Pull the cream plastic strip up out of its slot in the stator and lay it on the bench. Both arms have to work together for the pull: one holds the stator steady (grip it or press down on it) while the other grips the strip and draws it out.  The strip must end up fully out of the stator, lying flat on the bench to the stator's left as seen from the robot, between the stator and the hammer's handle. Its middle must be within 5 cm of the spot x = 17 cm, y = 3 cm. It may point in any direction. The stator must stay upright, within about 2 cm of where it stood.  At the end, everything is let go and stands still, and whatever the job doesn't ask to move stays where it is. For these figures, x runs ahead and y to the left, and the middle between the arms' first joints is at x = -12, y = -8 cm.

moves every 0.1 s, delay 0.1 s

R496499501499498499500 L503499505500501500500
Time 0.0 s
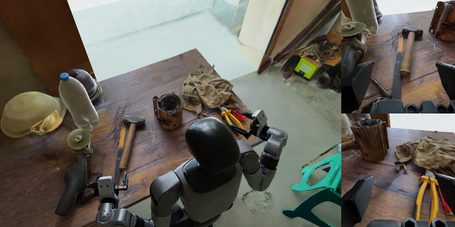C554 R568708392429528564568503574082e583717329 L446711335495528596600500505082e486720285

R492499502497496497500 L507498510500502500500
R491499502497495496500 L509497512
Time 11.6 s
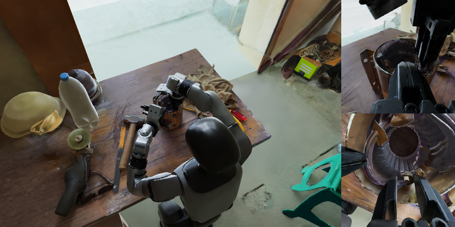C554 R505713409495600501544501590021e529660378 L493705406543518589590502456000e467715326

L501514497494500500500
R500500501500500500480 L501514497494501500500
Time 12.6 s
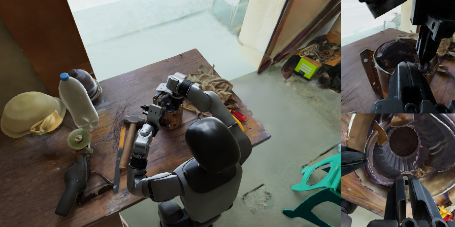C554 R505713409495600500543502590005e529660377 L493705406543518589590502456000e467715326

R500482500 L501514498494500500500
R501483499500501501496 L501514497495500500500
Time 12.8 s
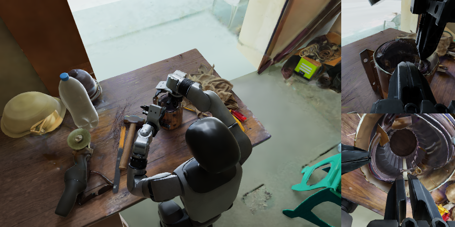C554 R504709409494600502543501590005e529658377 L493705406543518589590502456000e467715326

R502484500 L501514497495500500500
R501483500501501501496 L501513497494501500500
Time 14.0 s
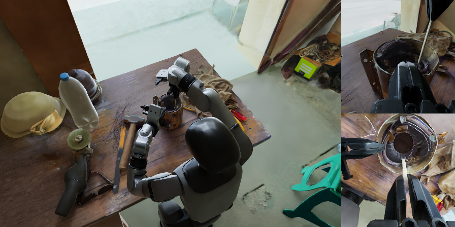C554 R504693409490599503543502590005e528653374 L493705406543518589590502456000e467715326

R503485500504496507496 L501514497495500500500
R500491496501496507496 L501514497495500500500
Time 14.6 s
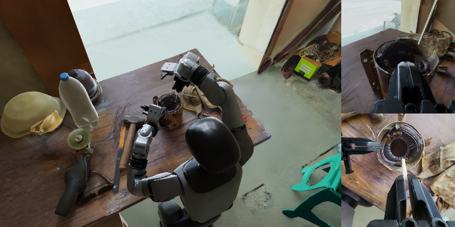C554 R507685411478597510540499592005e538643373 L493705406543517589590502456000e467715326

R495502495 L502514497494501500500
R497501496 L501514497494501500500
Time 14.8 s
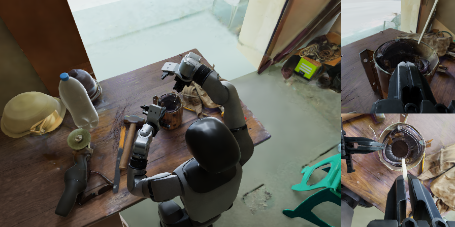C554 R507684410477597510538500592005e539642373 L493705406543518589590502456000e467715326

R497501496 L501514498494500500500
R497501496 L501514497494500500500
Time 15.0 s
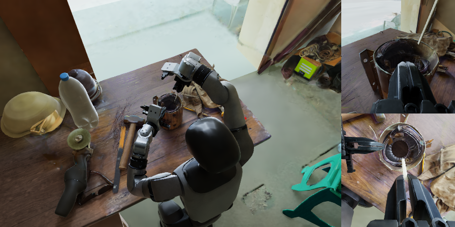C554 R506685410477597510538500592005e539642373 L493705406543518589590502456000e467715326

R499501497 L501514497494500501500
R499501498 L501514497494500500500
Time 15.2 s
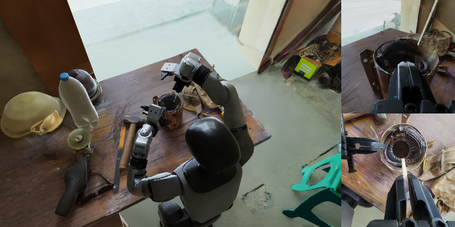C554 R506685410477597509538500593005e539642373 L493705406543518589590502456000e467715326

L501514497494500500500
L501514497494501500500
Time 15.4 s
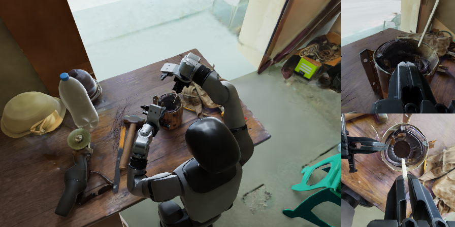C554 R506685409477597509537501593005e539642373 L493705406543518589590502456000e467715326

L501514497494501500500
L501514498494500500500
L501514497495500500500
L501514497495500500500
R498500501503499508496 L501512497495500500500
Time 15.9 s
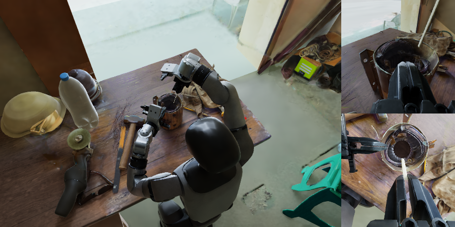C554 R506685409477597509537501593005e539642373 L493705406543518589590502456000e467715326

R496501501506498515496 L500511496494500500500
R491504495506495520496 L500509496494500500500
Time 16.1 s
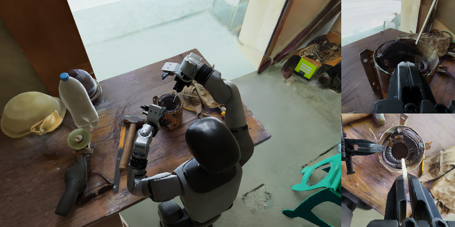C554 R507684411472595513539499592005e543642374 L493705406543518589590502456000e467715326

R485506491507493520496 L500507495494501500500
R483506489507493520496 L499504495495500500500
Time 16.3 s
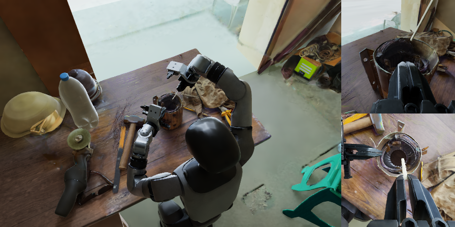C554 R507685412460590517538500592005e553642376 L493705405543519588590501456000e467715326

R483505488507493521496e540534518 L499501494496500500500
R481503486508492522496 L498496493
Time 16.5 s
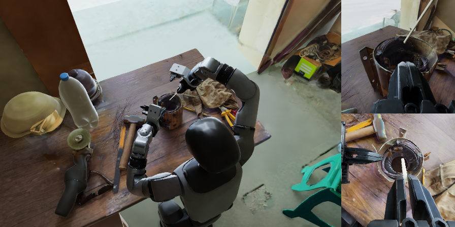C554 R506688411451585519538501593005e561646378 L493705405543521588590500456000e467715326

R478495485511492524496 L497493493
R478493483511492523496 L495492491
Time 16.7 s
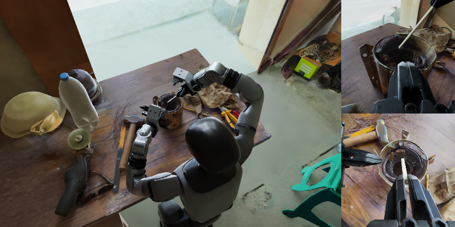C554 R505692410442579520536503593005e567654381 L492706403543524587590499456000e466714326

R480493483510493521496 L493491489
R482493485509494519496 L493490488
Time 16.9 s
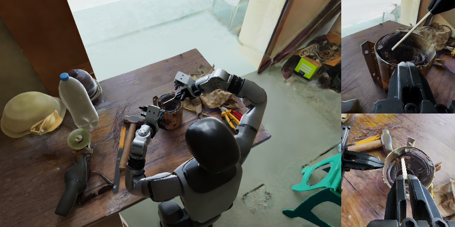C554 R503692408432570522533502594005e572659382 L491705402542525587590499457000e465714326

R484498485507495516496 L493492488502500500500
R486500486506496514496 L493492488
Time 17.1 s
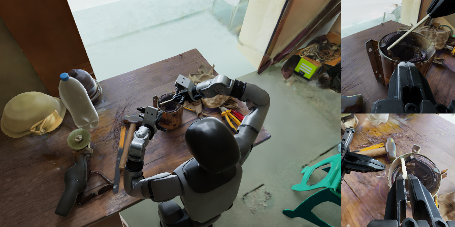C554 R500693406425562523531502595005e575662381 L489705400542525587590499457000e464714324

R487500485506497513496 L492493487501499500500
R488501486505497513496e507520500 L491493487
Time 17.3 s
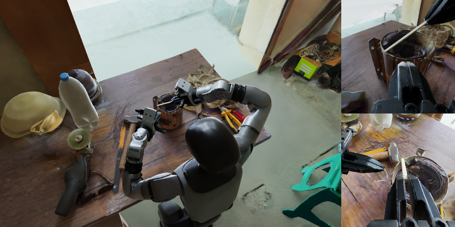C554 R499695404421557523530502596005e577665381 L488704398541526587591499458000e464714322

R490500487504497511496e505519501 L493493489
R490497488505497509496 L492494489502499500500
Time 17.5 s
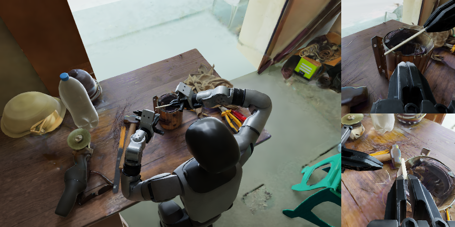C554 R498697402418552523529503596005e578668381 L486704396540526588591499458000e463714320

R490496488506497508496 L493494488
R490501486504497508496 L491495487502498500500
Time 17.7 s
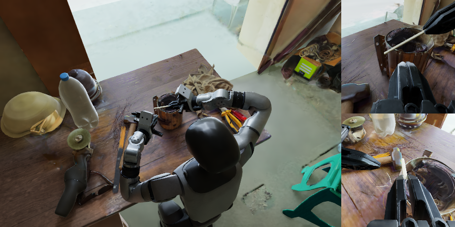C554 R496698401416548524529502596005e579670381 L484704394540526588591499459000e462714319

R490503486503498508496 L491494487
R491504486503498508496 L491494487501498500500
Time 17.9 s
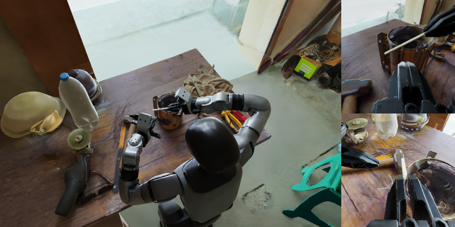C554 R495699399414545524528501596005e579673381 L483704391539526589592499460000e462714316

R492505486503498507496 L491494488
R493505486503498506496 L492495488
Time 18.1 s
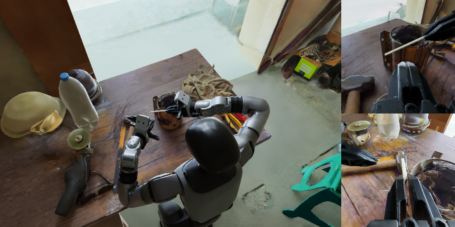C554 R494701398412542524528501596005e578675382 L481703389537526589592499462000e462714314

R492505486503498506496 L491496487501498500500
R493507485502498505496 L491495487
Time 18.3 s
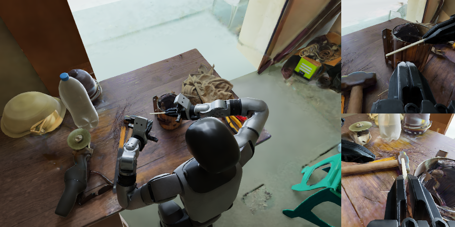C554 R493703396411539525527501596005e578677382 L479703387536527589593499462000e461713312

R493507485502498505496 L491494487502498500500
R493506485502498505496 L490495487
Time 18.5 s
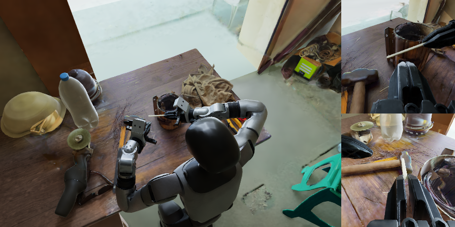C554 R492705394411537525527501596005e577680382 L477703385535527590593499464000e461713309

R493505486502498505496 L491495488502499500500
R494506486501498504496e497519498 L491495488501498501500
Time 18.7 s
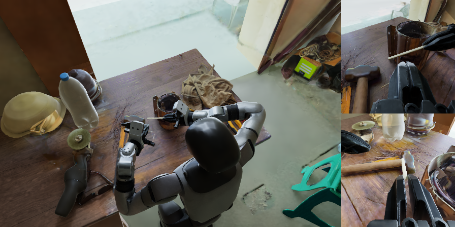C554 R491707392410536525527501596005e577682382 L476703382534527590594498465000e461713307

R494506486501499504496e497519498 L491495488
R494505487502499504496 L491496487501498500500
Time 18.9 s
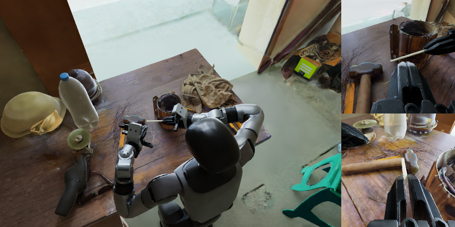C554 R490710390410535524526502596005e576685382 L474703380533527590594499466000e461713304

R493502488503499504496 L490496487
R494506487501498504496 L490494487502498501500
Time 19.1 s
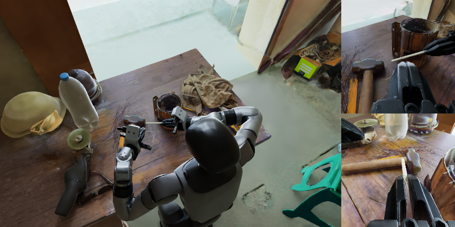C554 R489712389409534525527500596005e575688382 L472703378532528591595498468000e461713302

R495507487501498503496 L490495488
R495507489501499503496 L491496488501498501500
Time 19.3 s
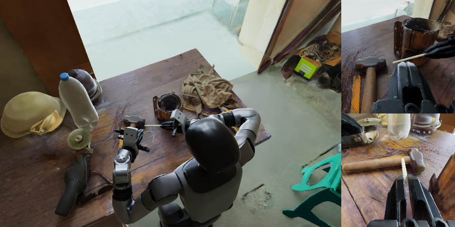C554 R488714387409533524526500597005e574690382 L470703376531528591595498469000e462712300

R495507488 L490496488
R495508488 L489496487501498501500
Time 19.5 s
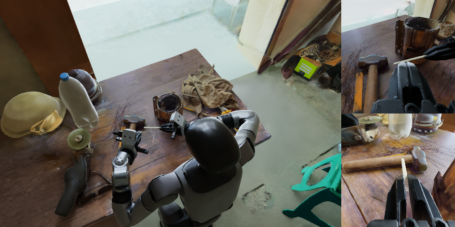C554 R487716385409532524526500597005e573692381 L469703374529528591595498470000e462712297

R495508488 L490496487501498501500
R495509488 L488496488501497501500
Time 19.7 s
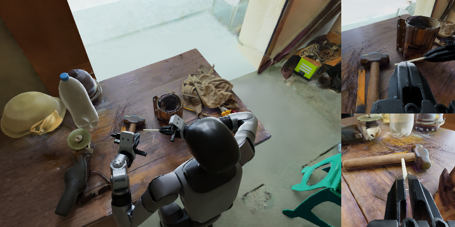C554 R486718384409532524526500597005e573694381 L467703372529528591595498470000e462711295

R496508489 L489496488
R496508490500499503496 L489496488501498501500e502493484
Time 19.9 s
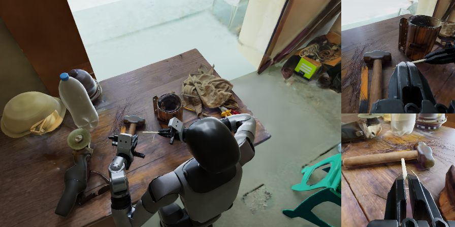C554 R485721382409532524526500597005e571697380 L465703369528529592596498472000e463711293

R495508490500499503496 L488497488501497501500e503492483
R495509489500499503496 L489496488501497501500
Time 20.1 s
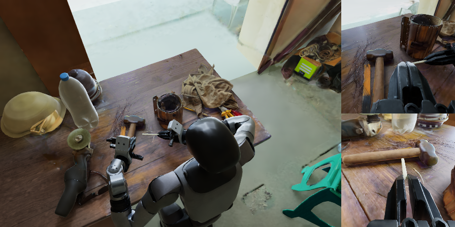C554 R485723381409532524526500597005e570699379 L463703367526529592596498474000e464710290

R495508490 L490495489
R496507491 L490496489501498501500
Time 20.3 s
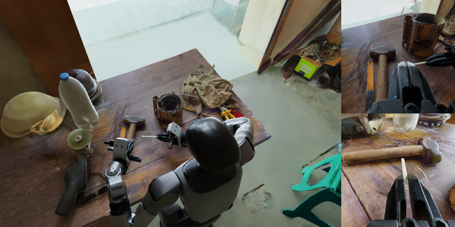C554 R484726380408532524525500597005e569701379 L462703365524529593597498475000e464709288

R496506491e499513491 L490497490
R497504491e500512491 L491497491
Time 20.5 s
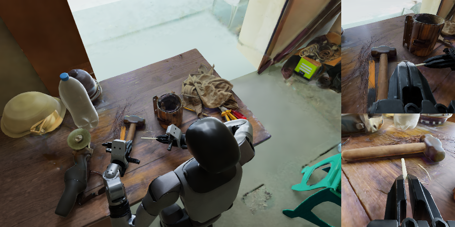C554 R483728379408532524526499597005e569703377 L460702363524529593597498476000e465709286

R497502494 L492497492501498501500
R496500496501500503496 L492498492
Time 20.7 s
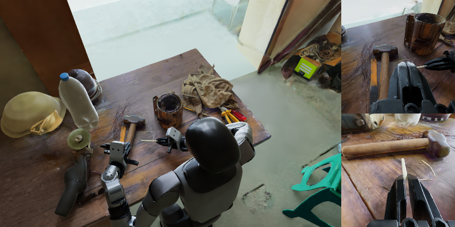C554 R483731378409532524526500597005e568705376 L459702362523529593597498476000e466708285

R497501495500500503496 L493498492
R497500494499499503496 L493498493500498501500
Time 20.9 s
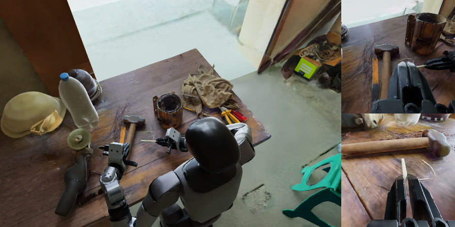C554 R482732378409532525526499597005e568706375 L458702360523529593597498477000e466708284

R498501494499499503496 L494498494
R497500493499499503496 L495498494
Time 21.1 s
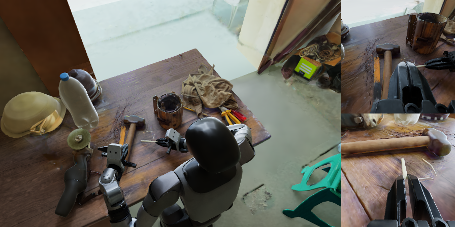C554 R482733378409532525526498596005e568706375 L457702359522529593598498478000e466708283

R498500493499499503496 L495499494
R498499493499499503496 L495499495
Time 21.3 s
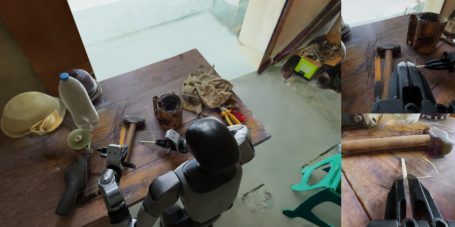C554 R482734378409532526526498596005e567707374 L457702359521529593598498478000e467707283

R498499493498499502496 L495499495
R497499493498498502496 L495499495500498501500
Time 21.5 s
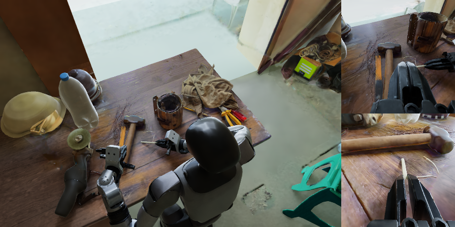C554 R482735378409531526527498596005e567708374 L456702358521529593598498478000e467707282

R498500493498498502496 L495499496
R498501493 L496498496
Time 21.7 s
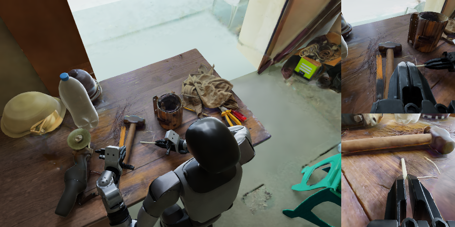C554 R481735378408531525526499596005e567708374 L455702357521529593598498479000e467707282

R499502493 L496499495
R499503493 L495499494
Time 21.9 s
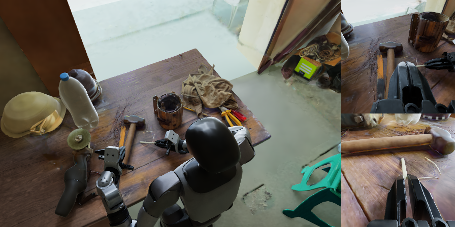C554 R481735378408530525526499597005e567708374 L455702357520529593598498479000e467707282

R500505493 L495499495
R500506493 L495499495
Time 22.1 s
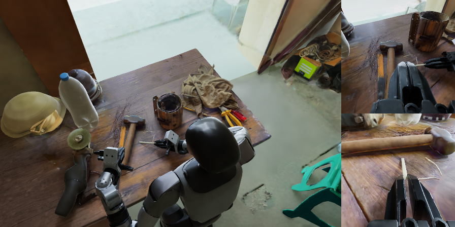C554 R480735378408529525526499597005e566709373 L454702356520530593598498479000e468707281

R501506493 L496499496500498501500
R501505493 L497499497
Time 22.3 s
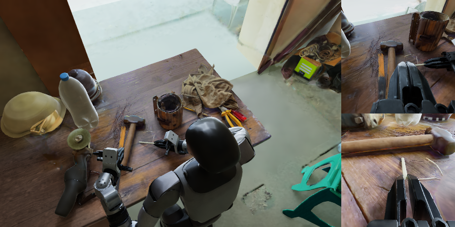C554 R480736378407528525526499597005e566709373 L454702355520530593598498480000e468707281

R502504493 L498499498
R502504493 L499499498
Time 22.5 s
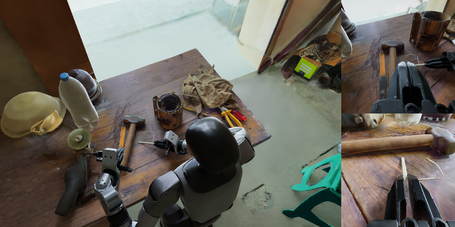C554 R480736378407528525526499597005e566709373 L453702355519530594598499480000e468707281

R502504493
R502504493
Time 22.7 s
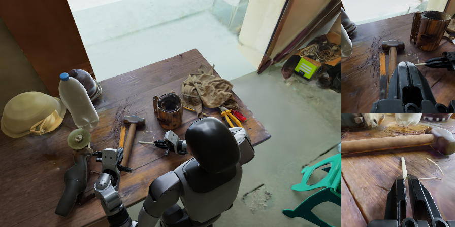C554 R480736378407528525526499597005e566709373 L453702355519530594598499481000e468707280

R502502494
R501501495
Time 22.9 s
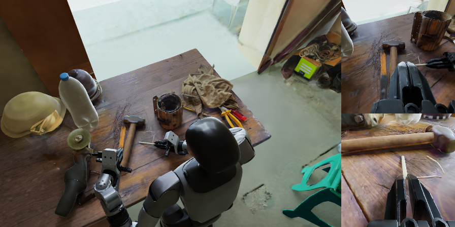C554 R480737377408529525526500597005e566709373 L453702355518530594598499481000e468706280

R500499497
R500499498
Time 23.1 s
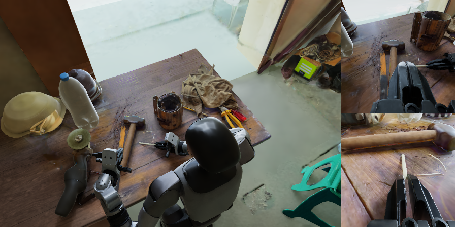C554 R481737377408530524525500597005e566710372 L453702355518530594598499481000e468706280

R500499499
hold
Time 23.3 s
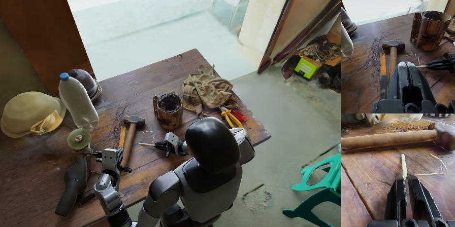C554 R481737376408530524525500597005e566710372 L453702355518530594598499481000e468706280

hold
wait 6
R499499500501501500531
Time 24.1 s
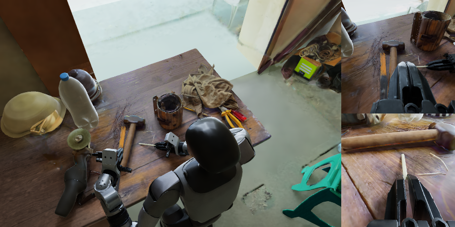C554 R481737376408530524525501597005e566710372 L453702355518530594598499481000e468706280

R499499500501500500531
R499498501501500501522
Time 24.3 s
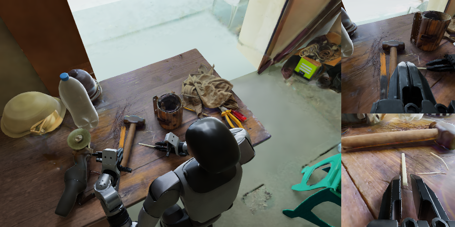C554 R481738376408531524525500597022e566710372 L453702355518530594598499481000e468706280

R499497500500500501505
R499497501
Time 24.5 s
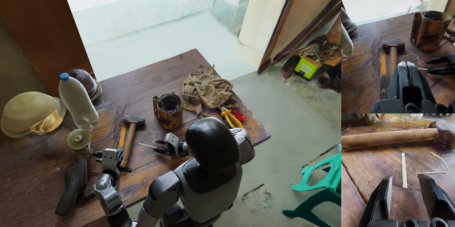C554 R481738376408531524525500597035e566710372 L453702355518530594598499481000e468706280

R499498501
hold
